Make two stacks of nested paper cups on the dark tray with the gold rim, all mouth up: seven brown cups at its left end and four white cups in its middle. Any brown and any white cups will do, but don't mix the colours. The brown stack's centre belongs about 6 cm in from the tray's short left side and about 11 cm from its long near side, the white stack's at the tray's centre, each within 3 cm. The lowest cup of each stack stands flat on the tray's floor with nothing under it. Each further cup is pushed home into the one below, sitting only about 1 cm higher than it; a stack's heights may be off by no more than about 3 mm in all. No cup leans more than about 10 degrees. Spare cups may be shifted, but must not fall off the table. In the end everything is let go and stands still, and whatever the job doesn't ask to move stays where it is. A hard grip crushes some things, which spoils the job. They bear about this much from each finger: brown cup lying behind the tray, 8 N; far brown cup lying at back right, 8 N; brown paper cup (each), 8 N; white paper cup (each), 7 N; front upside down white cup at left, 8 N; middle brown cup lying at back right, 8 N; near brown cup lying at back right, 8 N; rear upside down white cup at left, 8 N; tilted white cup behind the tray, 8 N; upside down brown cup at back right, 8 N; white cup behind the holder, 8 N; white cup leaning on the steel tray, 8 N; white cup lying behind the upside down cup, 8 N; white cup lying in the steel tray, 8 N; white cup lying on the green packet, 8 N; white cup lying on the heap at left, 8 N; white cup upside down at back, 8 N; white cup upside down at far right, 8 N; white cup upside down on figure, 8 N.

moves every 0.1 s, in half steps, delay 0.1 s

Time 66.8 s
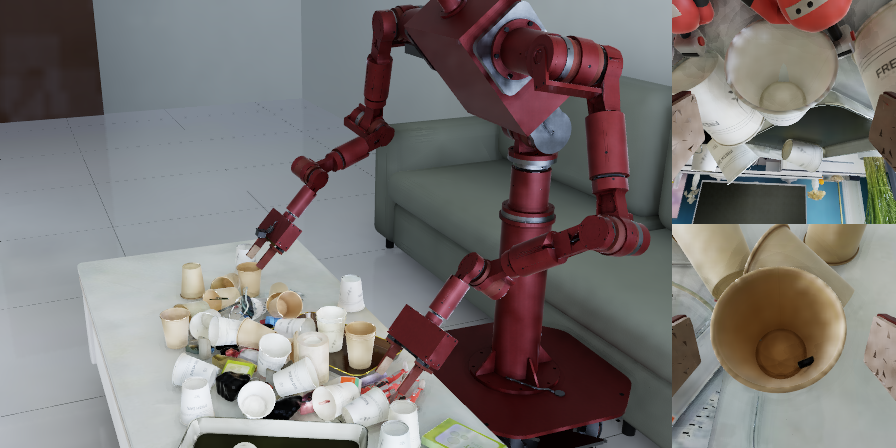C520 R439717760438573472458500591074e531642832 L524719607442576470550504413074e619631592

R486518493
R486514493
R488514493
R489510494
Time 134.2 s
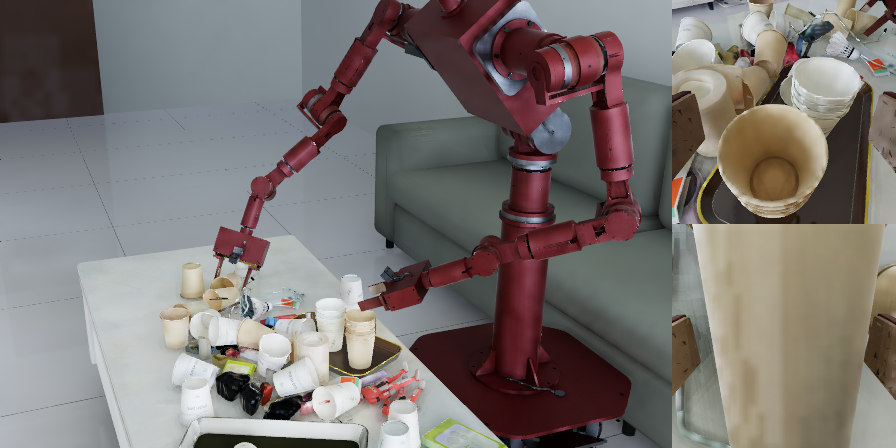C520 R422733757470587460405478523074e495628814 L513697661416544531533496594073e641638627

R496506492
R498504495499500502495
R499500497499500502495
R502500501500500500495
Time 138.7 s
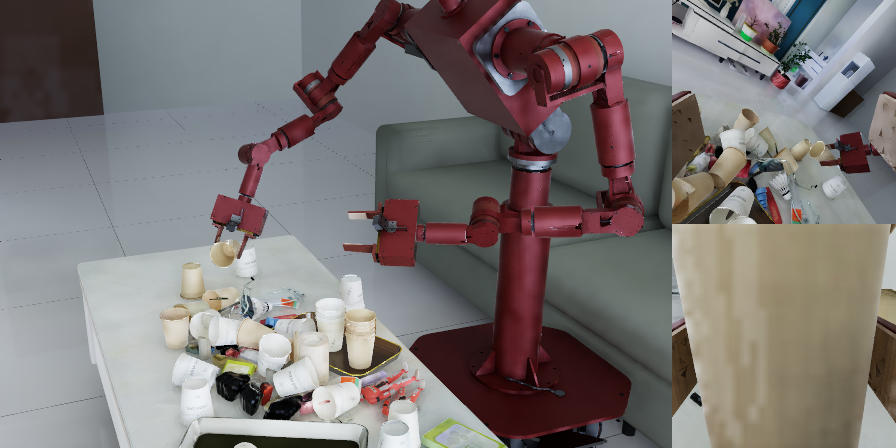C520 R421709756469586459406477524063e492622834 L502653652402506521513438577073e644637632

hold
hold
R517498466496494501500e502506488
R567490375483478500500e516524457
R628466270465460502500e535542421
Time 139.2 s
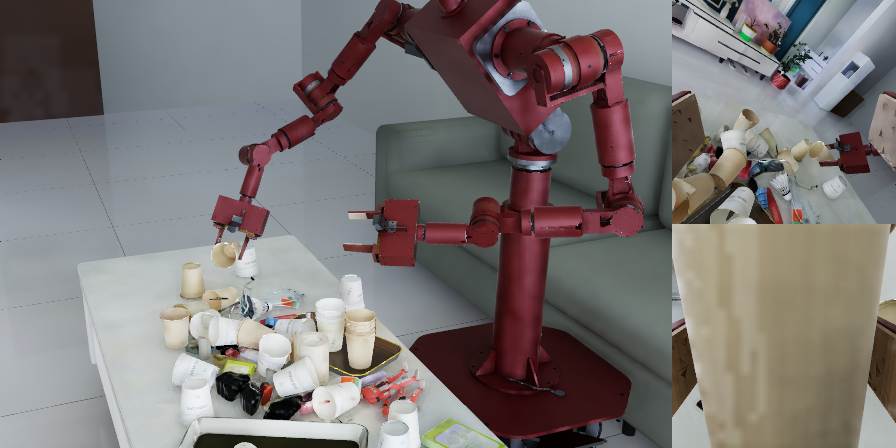C520 R424708750470585456405477520063e493624831 L502653652402505521514438577073e644637632

R680426204452452504500e553550394
R617444317468474501500e535530432
R625420326465476502500e542524430
R682356257448464509500e566530394
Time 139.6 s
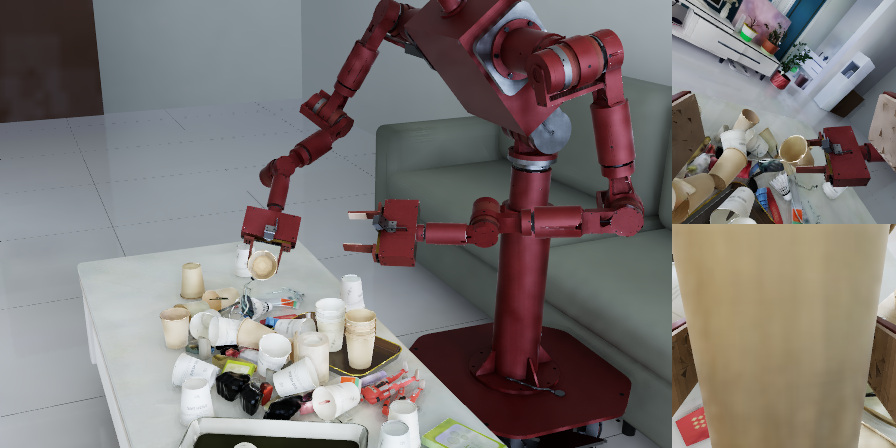C520 R453696702484568428403477500063e501631815 L502653652402505521514438577073e644637632

R621396344464478504500e545518429
R601396379467484503500e541510438
R615364365462484505500e552508427
R587390402471490502500e539504444
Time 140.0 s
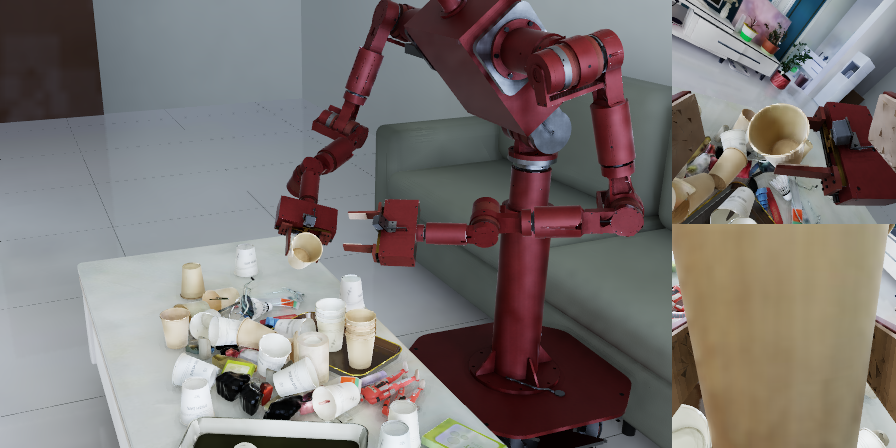C520 R482670666496543410405471490063e511635799 L502653652402505521514438577073e644637632

R532458465489496500500e514500479
R506492494
hold
hold
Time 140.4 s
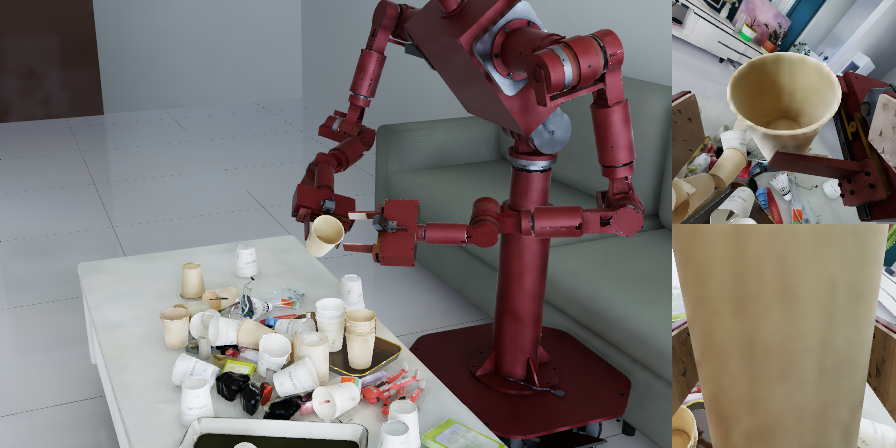C520 R489660657499534406405469490063e516635793 L502653652402505521514438577073e643638632

hold
L473504505501498503500e476510515
L426506516500494506500e429526536
L418502521497496508500e422526538
L457496512e458512517
L490496503
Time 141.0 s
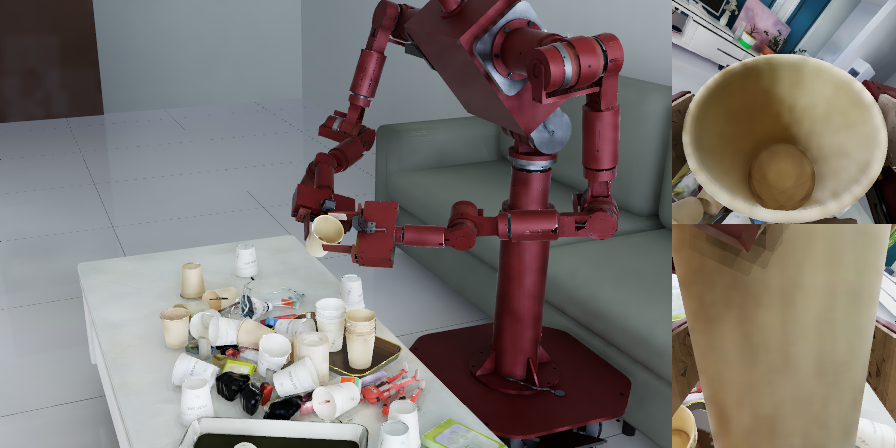C520 R489660657499534406405469490064e516635793 L490654655402502519514439578074e634641637

hold
hold
hold
L501500498500500500495
L500500500500500500495
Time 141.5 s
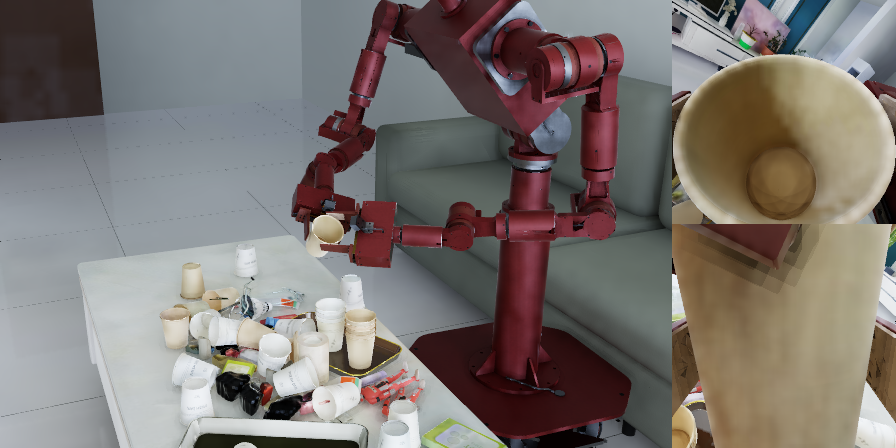C520 R489660657499534406405469490064e516635793 L490654655402502519514439578073e633641637

L500500500500500500495
L500500500500500500495
hold
L500500500500500500509
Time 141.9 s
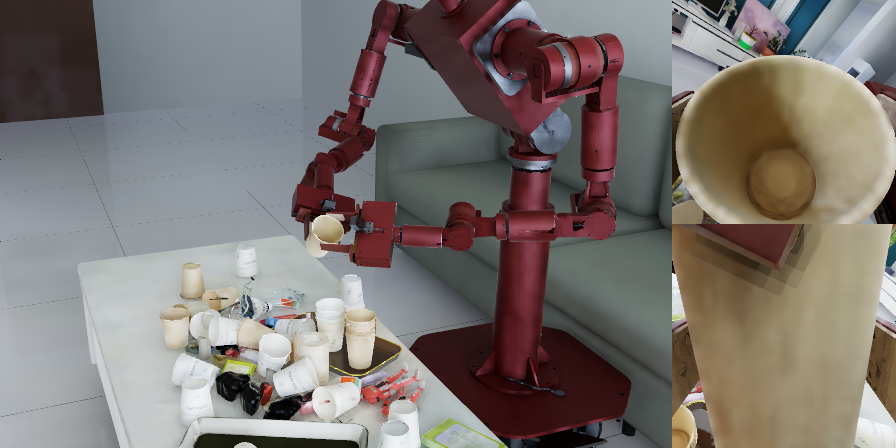C520 R489660657499534406405469490064e516635793 L490654655402502519514439578071e633641637

hold
hold
hold
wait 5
R500502500500500500514
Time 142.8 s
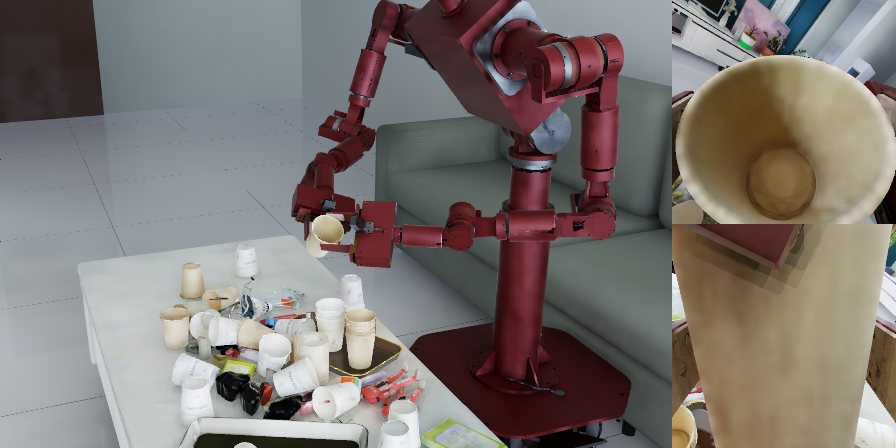C520 R489660657499534406405469490064e516635793 L490654655402502519514439578071e633641637

R500502500500500500511
hold
hold
hold
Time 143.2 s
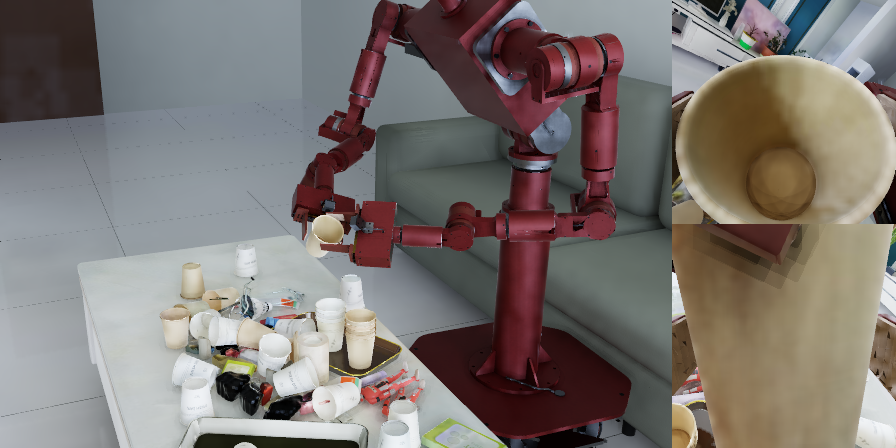C520 R489660657499535406405469490074e515635793 L490654655402502519514439578071e633641637

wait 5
R492516510504500499500e494498506
R467556537517502493500e474494518
R433606578533508484500e452486534
R399638621546514478500e432478548
R370644659553522477500e425470556
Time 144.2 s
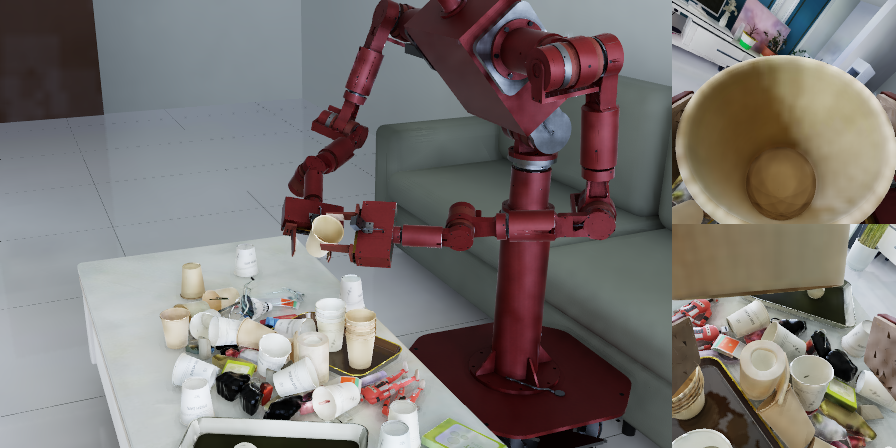C520 R480677669499551414403480489074e508633798 L490654655402502519514439578071e633641637

R351632688557532478500e423462559
R347606706554540479500e427456561
R361572696547542483500e438458554
R391544660536534488500e455464541
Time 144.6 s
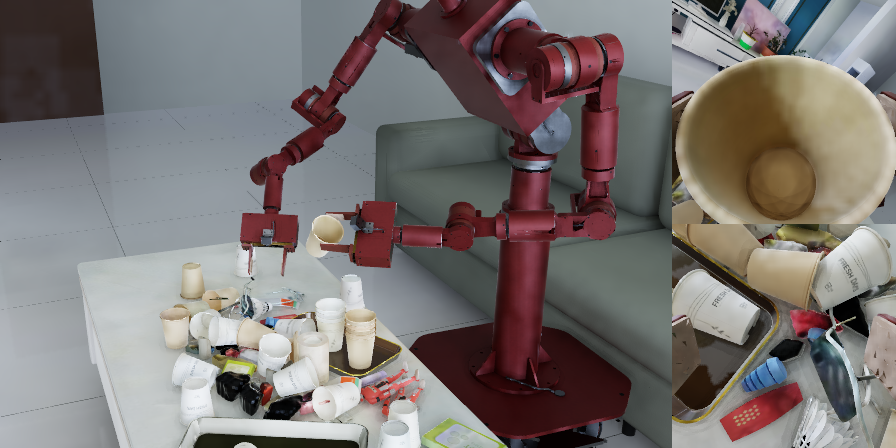C520 R450703710493581442401499511074e494626810 L490654655402502519514439578071e633641637

R433522603522522493500e472476524
R475506540507508498500e490492511
R495500507
hold
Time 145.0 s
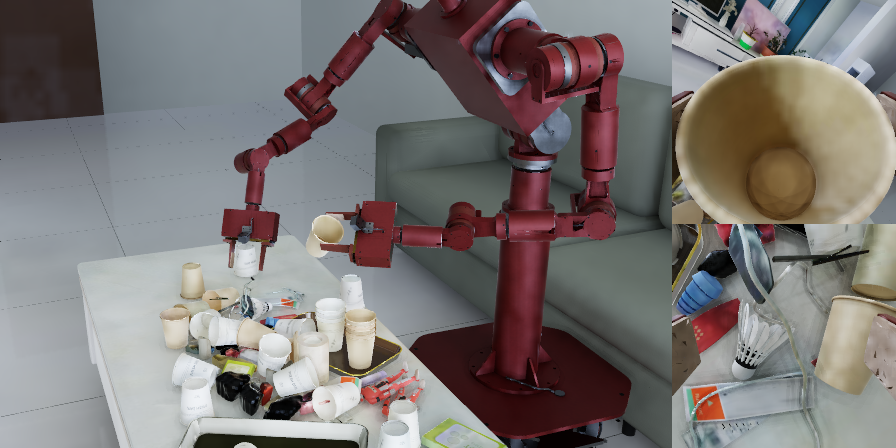C520 R437707728489588455403501525074e488621815 L490654655402502519514439578071e633641637

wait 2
R493510508500508500500e501502503
R476532530502526501500e510508508
R463554555501542503500e517514517
R460562569501548504500e520516522
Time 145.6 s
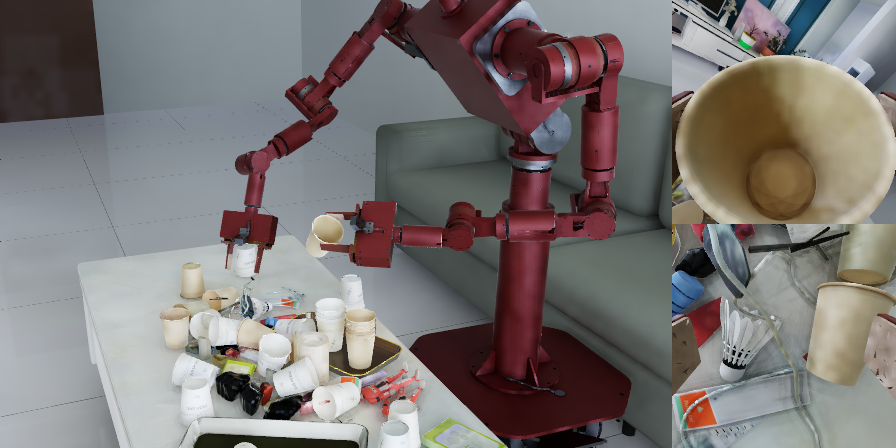C520 R434711732483588456407501538074e489622816 L490654655402502519514439578071e633641637

R465556566498542506500e518516519
R480536544499526504500e512510513
R495516519500510500500e505504504
hold
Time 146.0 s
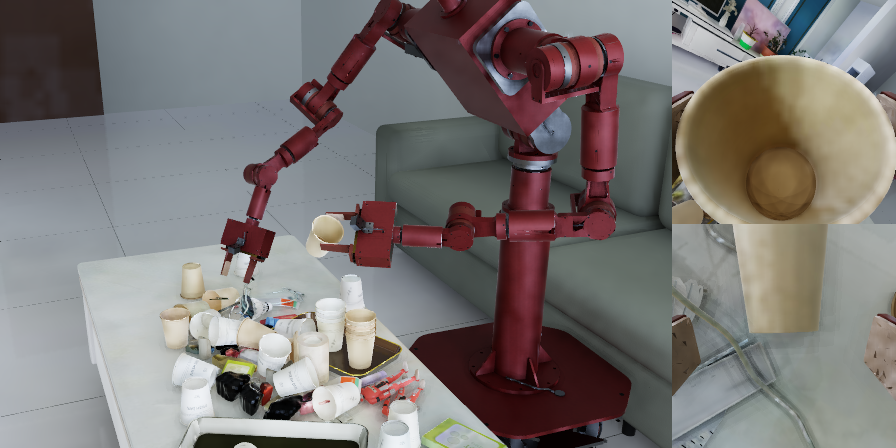C520 R428721743470588462420499560074e492625819 L490654655402502519514439578071e633641637

hold
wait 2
L517538517476508491500e512496490
L567626544422530474500e535490462
L615684542388548462500e552482440
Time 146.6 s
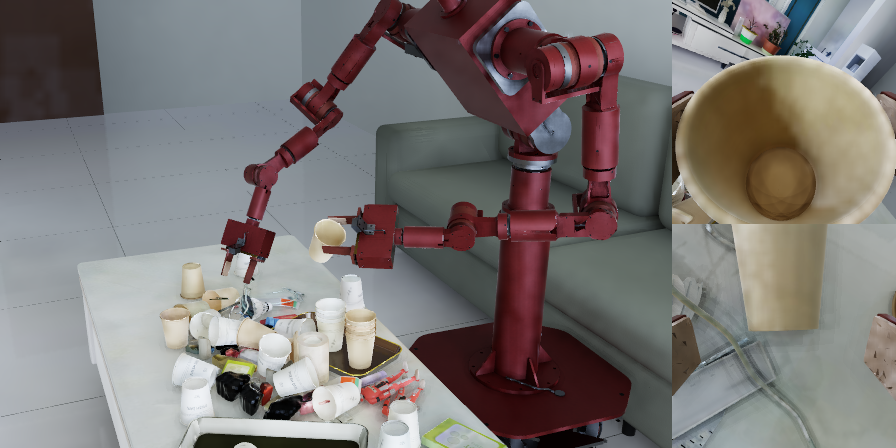C520 R428721744470588462420499560074e492625819 L493661658404511524516454587071e634641636

L606650517412540468500e543482447
L549564501462518488500e517492476
L509512499492504497500
hold
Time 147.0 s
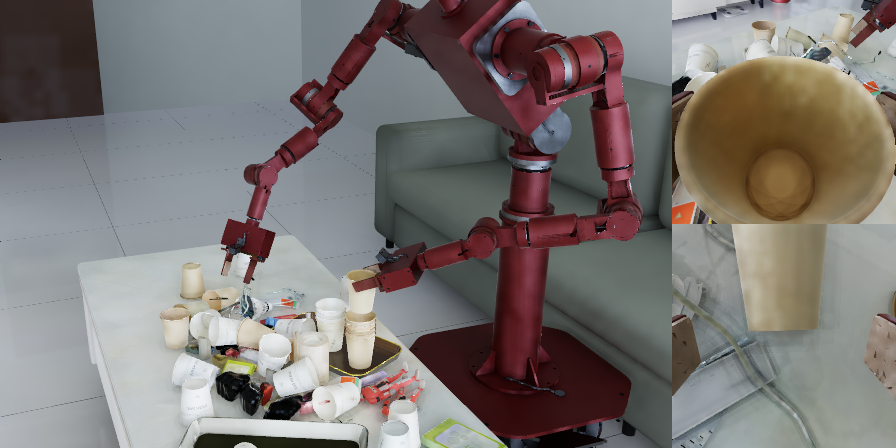C520 R428721744470588462420499560074e492625819 L510686661415542531532495594071e641638627

hold
hold
hold
L500506500
L501512498
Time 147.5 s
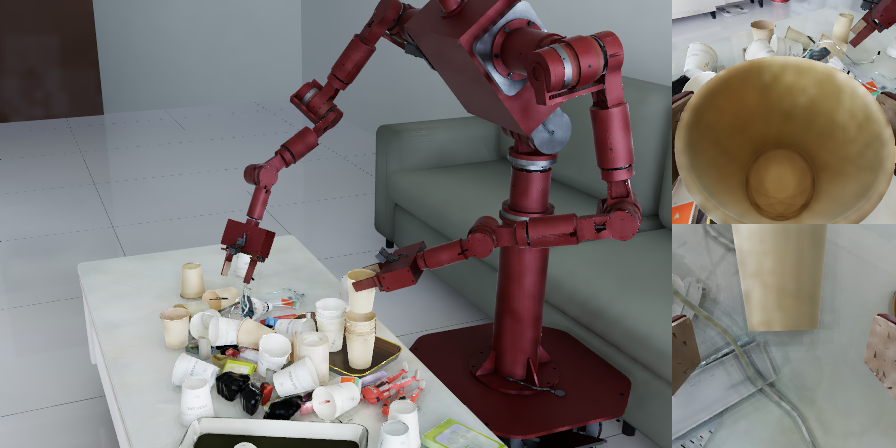C520 R428721744470588462420499560074e492625819 L510685661415542531532495594071e641638627

L501514498
L501514498502500501500
L498514499
L498514499
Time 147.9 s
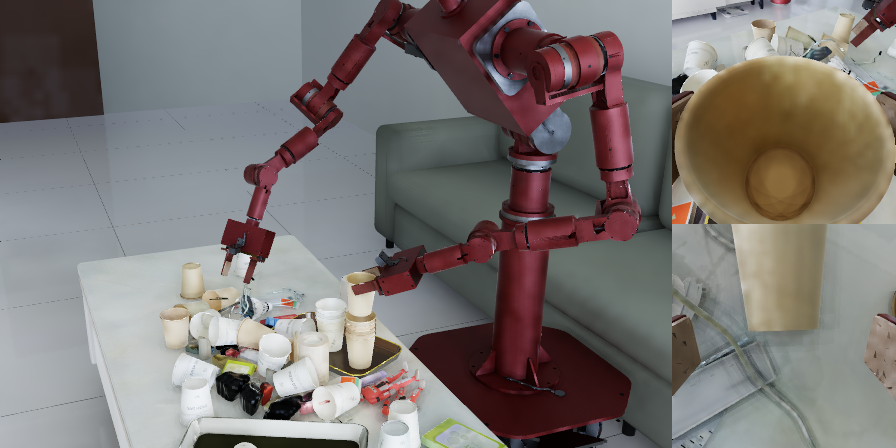C520 R428721744470588462420499560074e492625819 L509688661414541532532495595071e640638627

L500518500
L502524501
L500526500
L500524500
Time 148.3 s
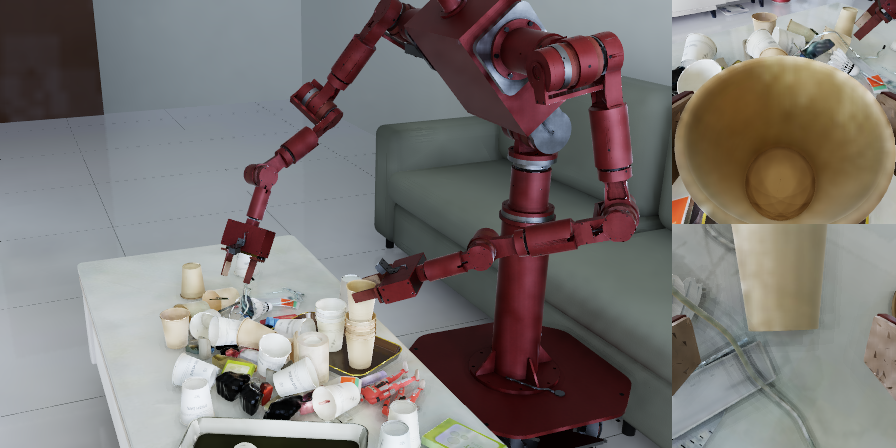C520 R428721744470588462420499560074e492625819 L510693661414541531532495595071e639639627

L499526502
L499526502
L500514500
L500512500
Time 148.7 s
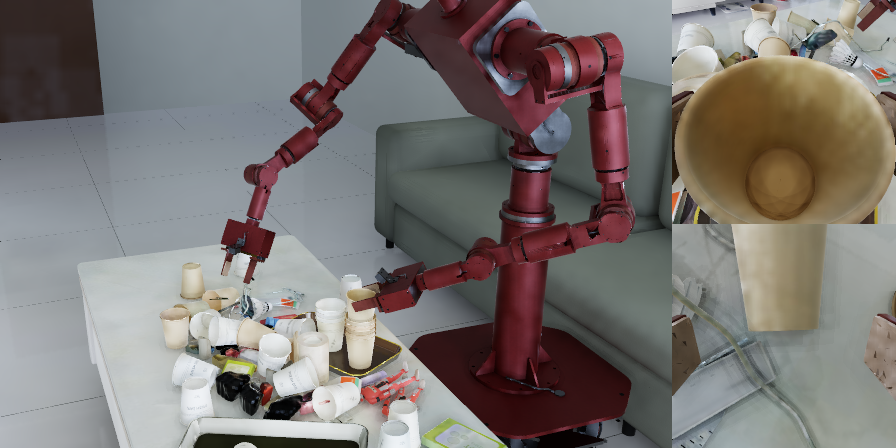C520 R428721744470588462420499560074e492625819 L510698661415541531532495595071e638639627

L500518500
L500516500
L500510500
L499508502
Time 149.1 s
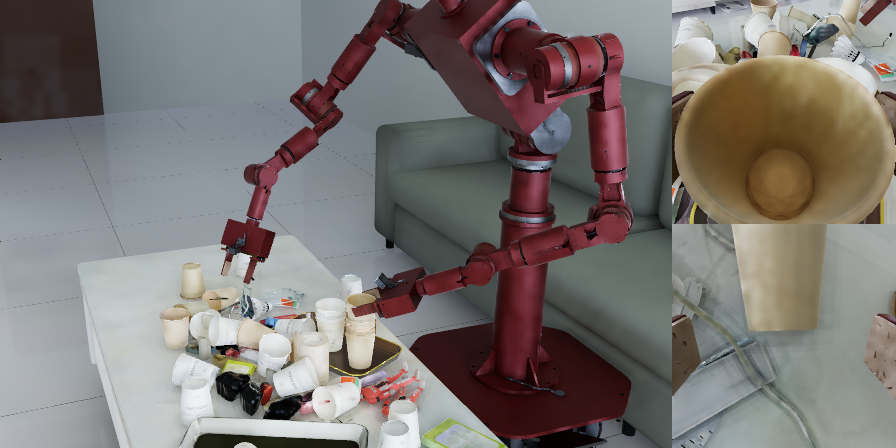C520 R428721744470588462420499560074e492625819 L510701661414541531532495595071e636640627

L499506502500500500514
hold
hold
hold
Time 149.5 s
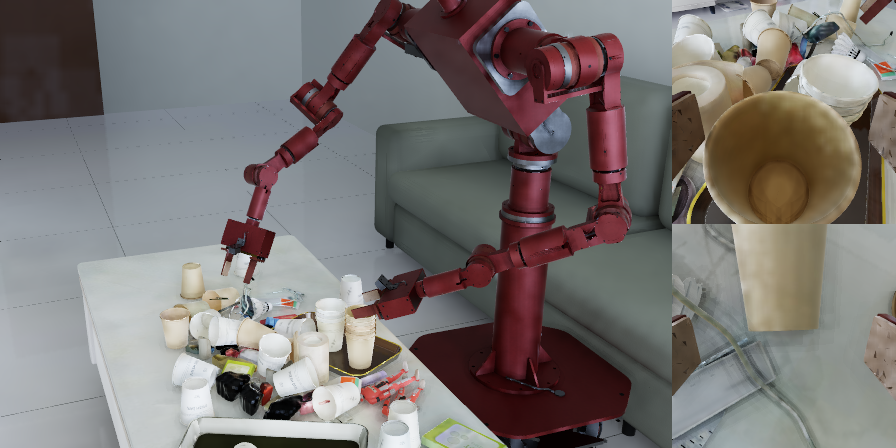C520 R428721744470588462420499560074e492625819 L510702661415541531532495595073e636640628

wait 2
L503498499
L505498498
L508490496
L510484497
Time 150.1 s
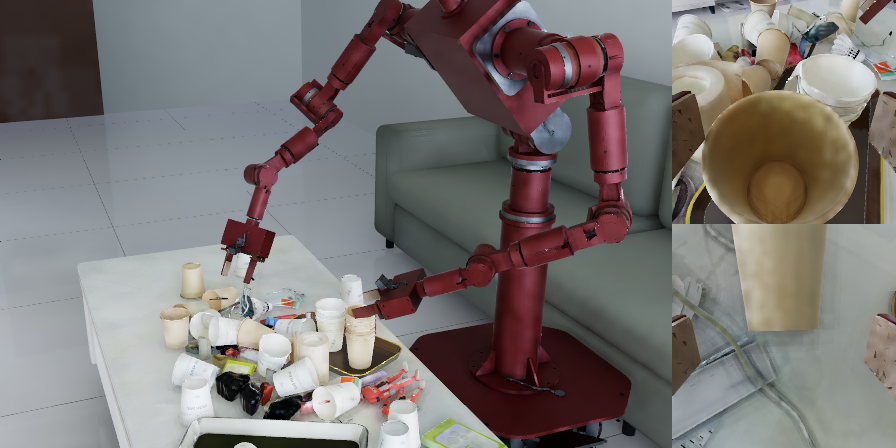C520 R428721744470588462420499560074e492625819 L510701661414541532532494594073e637640628

L512482496
L512480496
L512478496
L512478496
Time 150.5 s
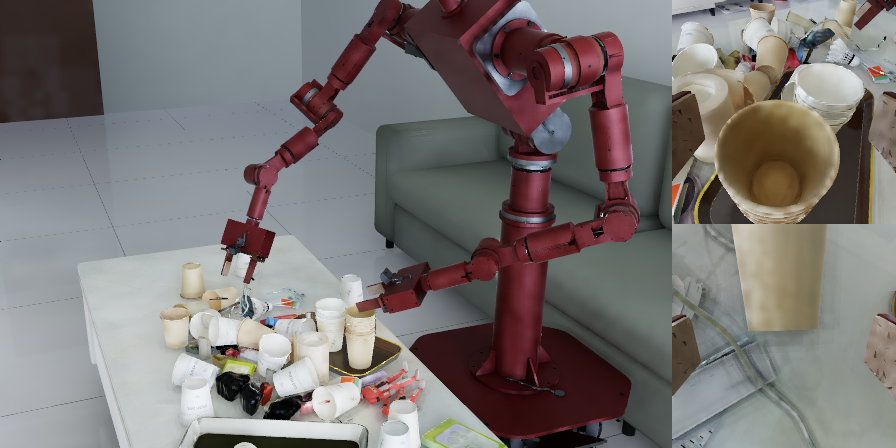C520 R428721744470588462420499560074e492625819 L512697660414541532533494594073e640638627

L508488496
hold
hold
hold
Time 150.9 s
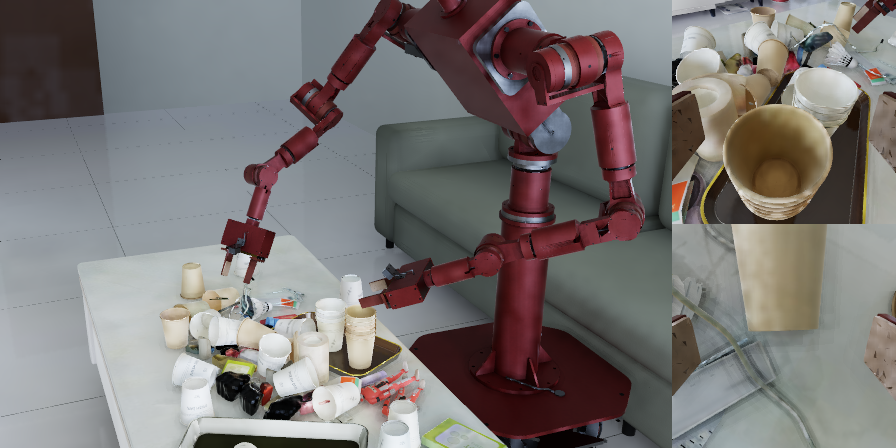C520 R428721744470588462420499560074e492625819 L514695660415541532533494594073e642638626

R497508497501500503500
R494518494501498504500
R495520490500498506500
R497520490500500506500
R496520492500498506500
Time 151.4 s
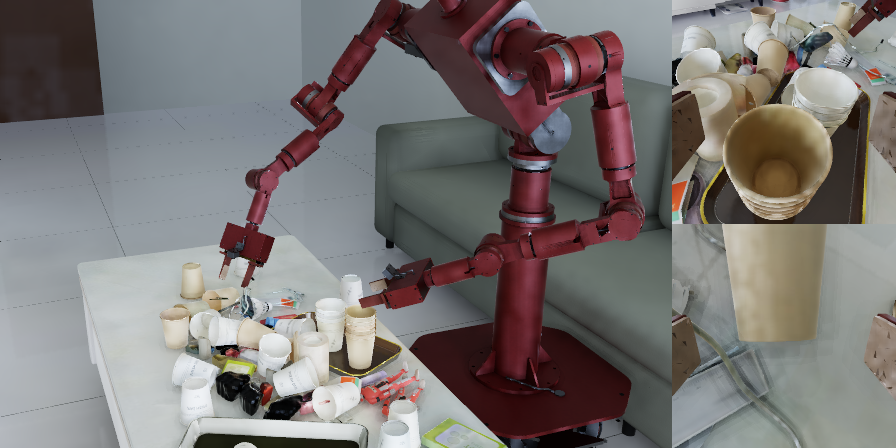C520 R427725742467586462420496560074e493626816 L514695660415541532532494594073e642638626

R497522490500498506500
R495520490
R495520490501498504500
R495520492
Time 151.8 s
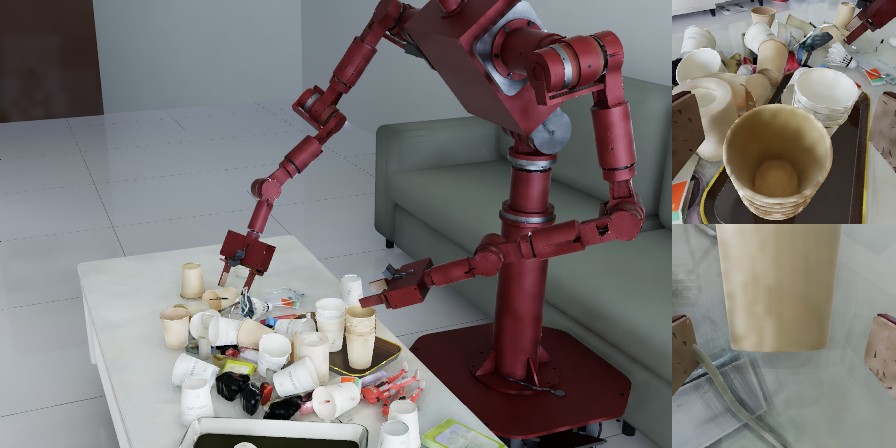C520 R426730741464585462419492558074e495627810 L514695660415541532532494594073e642638626

R493518489
R493516489
R493514489
R495510492
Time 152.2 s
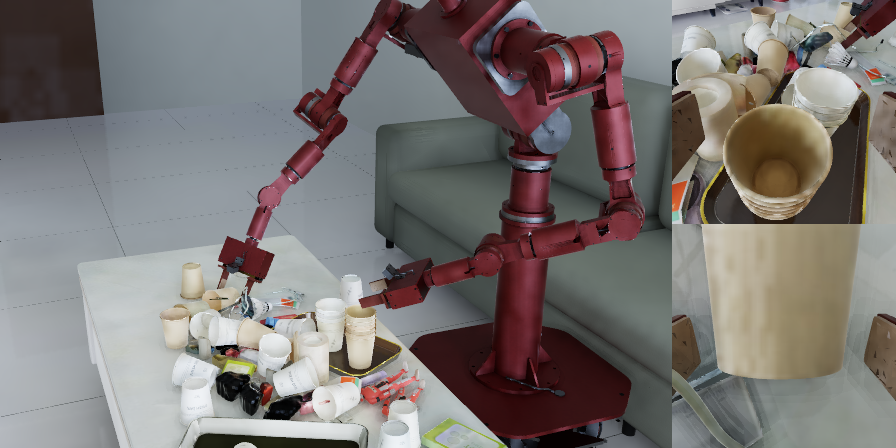C520 R425734740464585462418491557074e495626802 L514695660415541532532494594073e642638626

R497508490
R499504496500502500495
R501500496499502497495
R500500500500498500495
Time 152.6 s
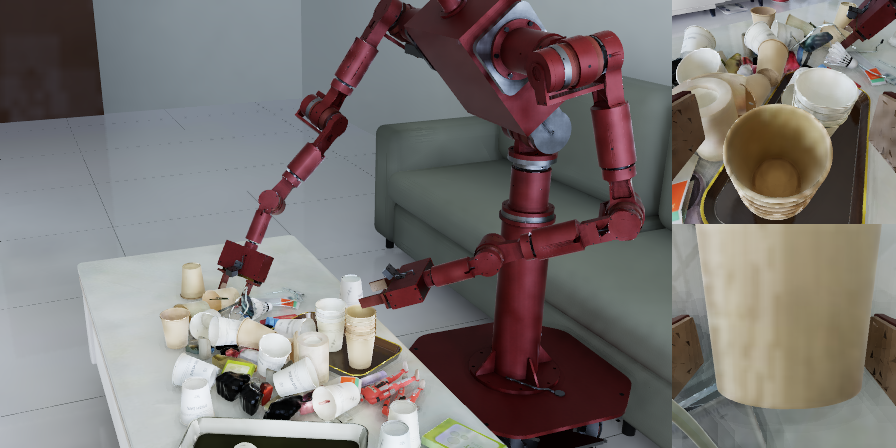C520 R424735738464585462419491558071e495625796 L514695660415541532532494594073e642638626

R498500499500502500495
R500500500500500500495
R500498500500500500495
R500500500500500500495
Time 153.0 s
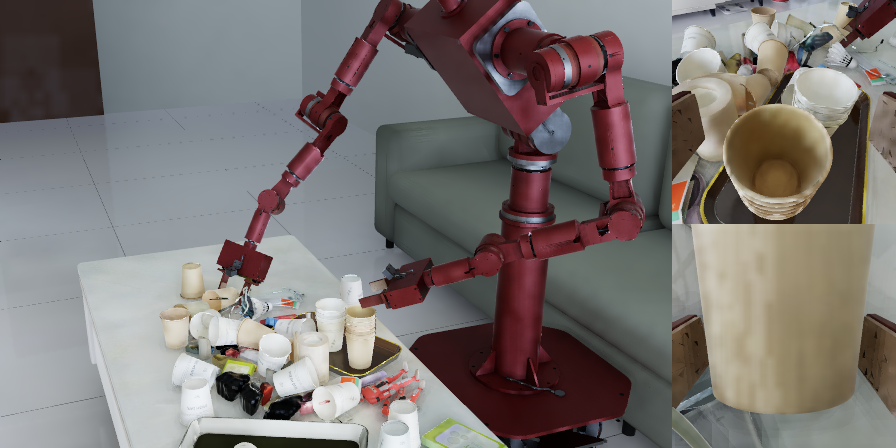C520 R424735738464585462419491558064e495625796 L514695660415541532532494594073e642638626

R500500500500500500495
R500500500500502500495
R500500500500498500495
R500500500500500500495
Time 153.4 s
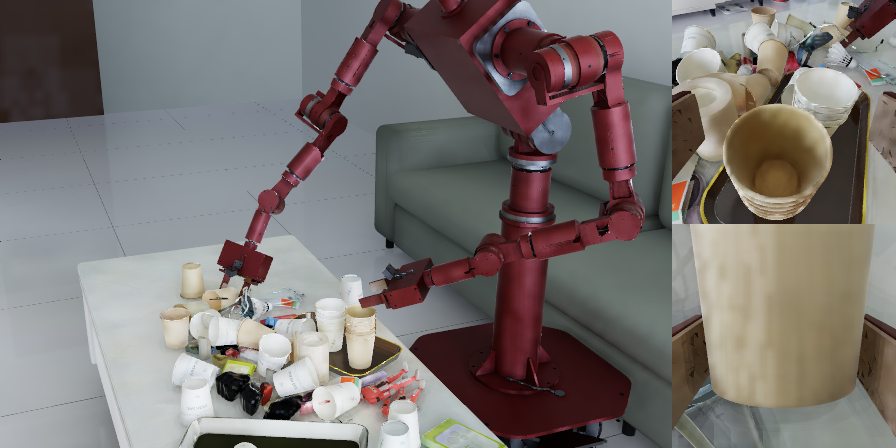C520 R424735738464585462419491558057e495625796 L514695660415541532532494594073e642638626

hold
hold
hold
hold
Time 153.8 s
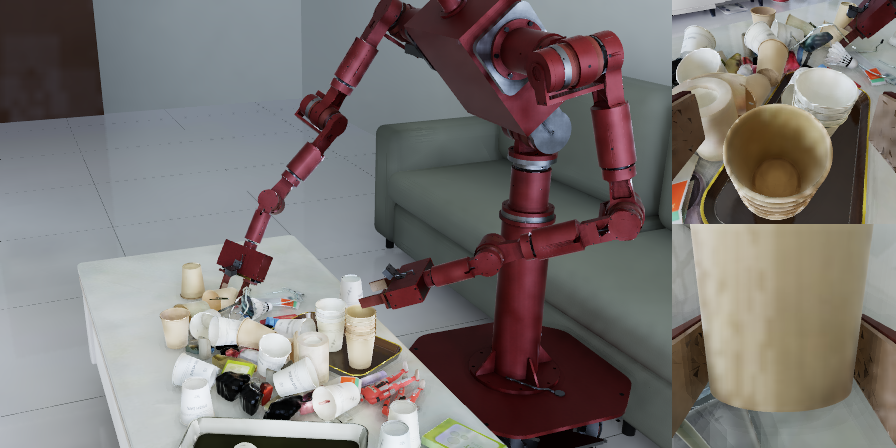C520 R424735738463585462419491558055e495625797 L514695660415541532532494594073e642638626

R500494500500500500495
R501490503500500500509
R501486503
R501482503
R502478505
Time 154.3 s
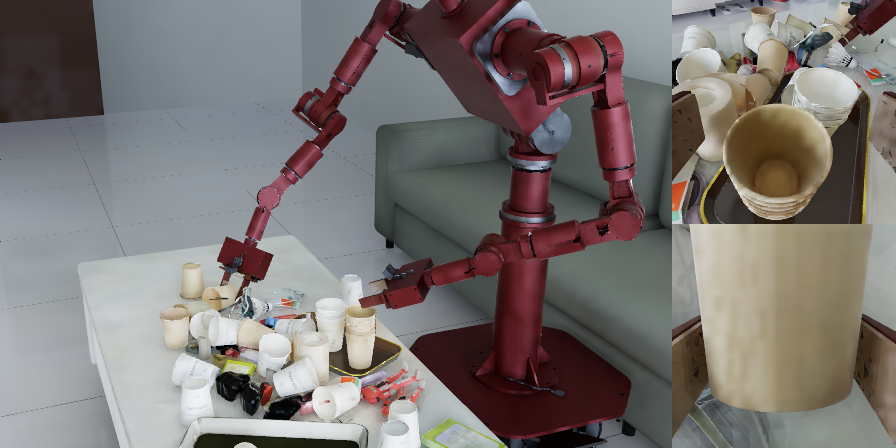C520 R424732738464585462420492559055e494626802 L514695660415541532532494594073e642638626

R502476505
R501476504
R501476504
R501476504
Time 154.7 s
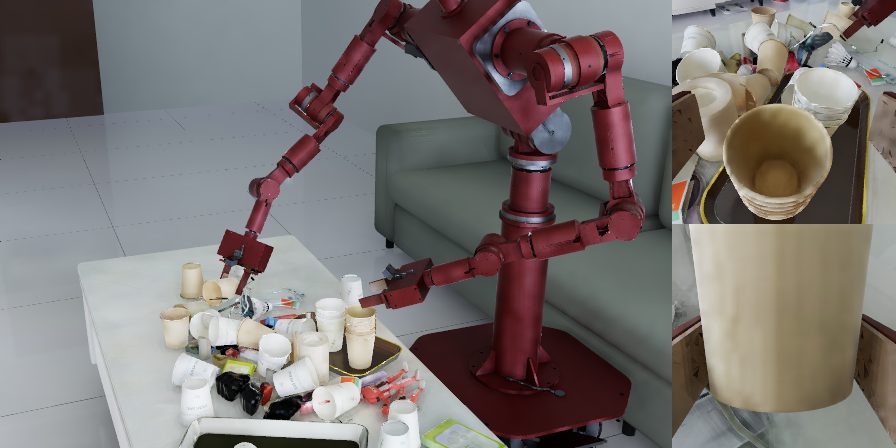C520 R425727739464585462419492559055e493625809 L514695660415541532532494594073e642638626

R501476503
R500476500
R499476502
R499474502
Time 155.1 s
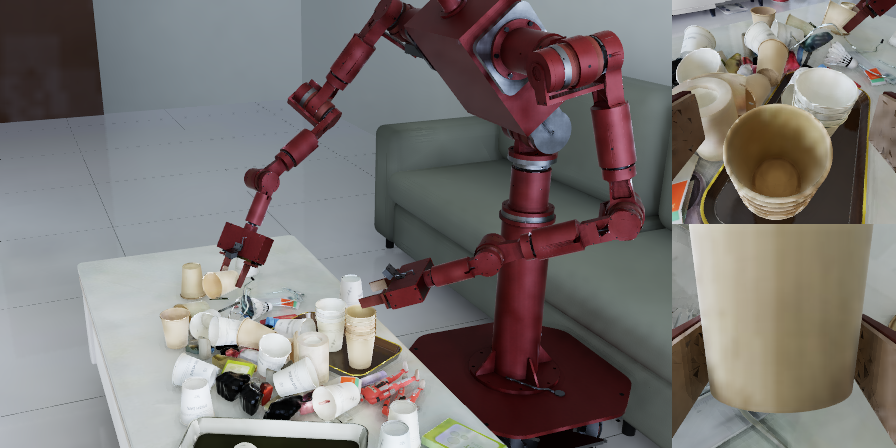C520 R425722739464585462419492558055e491624815 L514695660415541532532494594073e642638626

R499474502
R500474500
R500474500
R499476502
